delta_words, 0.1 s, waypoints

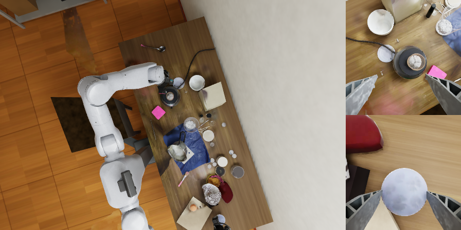R 326 1379 -672, 29 95 15, 47 -1 -88, 68. L -44 1206 253, 25 97 -4, -15 0 -99, 81. Camera 1450, 0 100 5, 100 0 0

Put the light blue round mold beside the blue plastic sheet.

R left 1 up 58 away 9 tipaway 1 cw 1 tipright 1 close 10 L right 0 tipaway 0 open 1
